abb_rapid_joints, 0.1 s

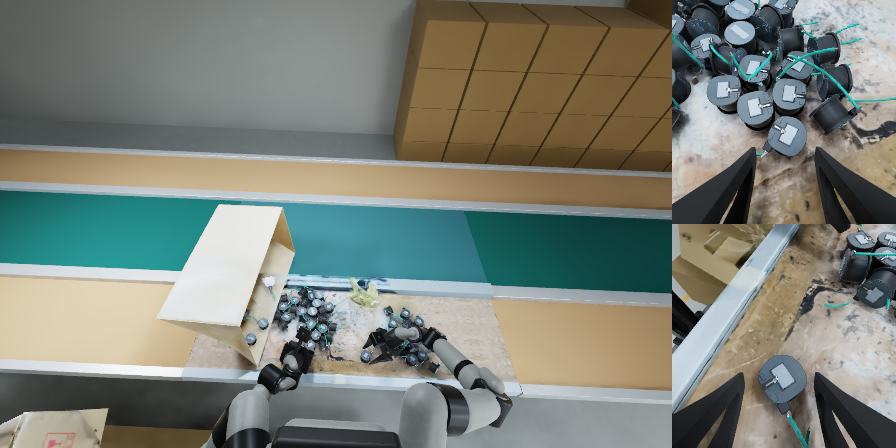R joints -27 48 -51 -78 10 -29 -69, 355 -117 29, -31 72 -62, 92 39 1, 55. L joints 30 43 -13 -147 24 52 11, 358 106 46, 66 -28 -70, -39 -92 0, 46. Camera -71 9 1165, 68 1 -74, 4 -100 2
T_ROB_R: MoveAbsJ [-27.4,47.7,-51.2,-77.9,9.7,-29.0,-69.4], vmax, fine, tool0;
T_ROB_R: g_MoveTo 55.0;
T_ROB_L: MoveAbsJ [30.1,42.5,-12.9,-146.9,23.5,51.6,10.9], vmax, fine, tool0;
T_ROB_L: g_MoveTo 46.0;

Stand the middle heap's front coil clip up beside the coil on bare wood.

T_ROB_R: MoveAbsJ [-27.9,48.4,-51.1,-78.4,10.6,-29.3,-69.8], vmax, fine, tool0;
T_ROB_R: g_MoveTo 55.6;
T_ROB_L: MoveAbsJ [30.2,40.8,-13.1,-145.6,20.5,51.8,8.2], vmax, fine, tool0;
T_ROB_L: g_MoveTo 47.1;
